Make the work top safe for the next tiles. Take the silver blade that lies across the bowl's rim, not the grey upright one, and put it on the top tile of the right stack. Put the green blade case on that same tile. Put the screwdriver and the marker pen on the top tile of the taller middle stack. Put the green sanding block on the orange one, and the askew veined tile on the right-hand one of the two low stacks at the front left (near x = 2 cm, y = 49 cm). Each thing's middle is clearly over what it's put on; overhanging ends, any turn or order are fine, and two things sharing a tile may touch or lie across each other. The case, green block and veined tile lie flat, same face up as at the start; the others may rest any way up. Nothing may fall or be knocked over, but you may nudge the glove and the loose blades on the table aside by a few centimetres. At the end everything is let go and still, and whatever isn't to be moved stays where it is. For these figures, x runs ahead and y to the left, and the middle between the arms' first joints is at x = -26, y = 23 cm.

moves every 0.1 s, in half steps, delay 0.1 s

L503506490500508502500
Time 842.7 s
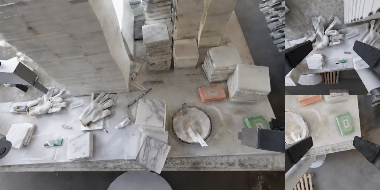C563 R569641277504596526598501482094e574625209 L365637332500600500598500483094e349610278

L505512478499516504500
L508522459497530510493
L512530447494540511493
L514534441492542513493
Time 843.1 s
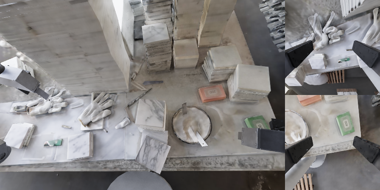C563 R569641277504596526598501482094e574625209 L367640327495600500594504467089e348612276

L516534442490544513495
L517534440490546515492
L517536436488548514493
L517534438488548514493e482510487
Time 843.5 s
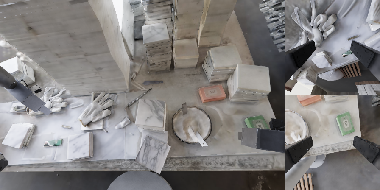C563 R569641277504596526598501482094e574625209 L371646316486599497580509441081e346616272

L516532442488544514494e481506491
L512530443488544512493
L512532441486546510494
L511532439487546508493
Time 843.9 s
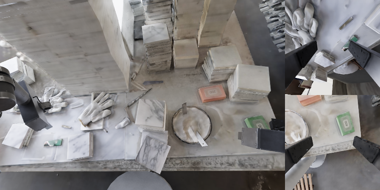C563 R569641277504596526598501482094e574625209 L375653303473596495550510414071e344618270

L511532439489546508494
L509534439489544507493
L507534438488544502494e477510481
L503526452492534501500e480510483
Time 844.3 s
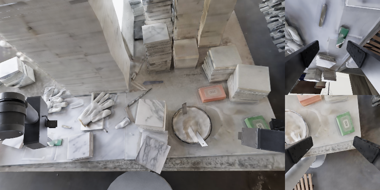C563 R569641277504596526598501482094e574625209 L376659290466594497518504402062e342620266

L500518470496520501500
L500510484496510499500
L499504492
L499502496
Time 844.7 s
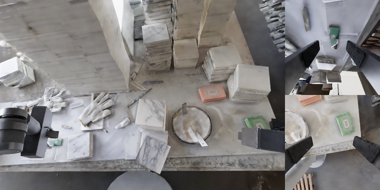C563 R569641277504596526598501482094e574625209 L377662285465594499504501400061e339621264

L499502496
L501502496
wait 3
L492512499500500500492
L484524498500502500492
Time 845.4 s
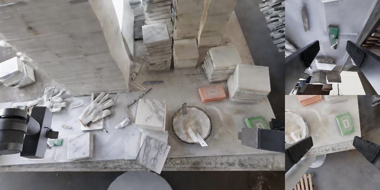C563 R569641277504596526598501482094e574625209 L377663285465594499504500400058e338621263

L476534497500504500489
L475538494500504500491e475516462
L482530495e494520459
L492524497
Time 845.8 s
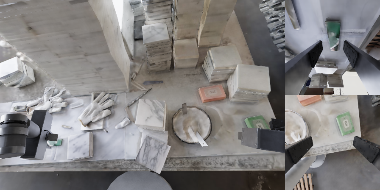C563 R569641277504596526598501482094e574625209 L372669284465594500501500400046e333623259

L498520498
L500518500
L500510500500500500460e511512479
L500500500500500500460e513510482
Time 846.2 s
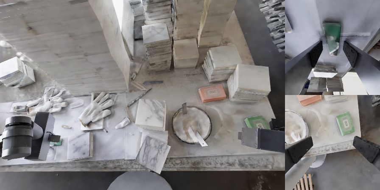C563 R569641277504596526598501482094e574625209 L372673284466594500501500400037e333624256

L500502498500498500473
L500502500500500500474
L500500500500500500474
L500500500500500500474
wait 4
L504482501
L506464503
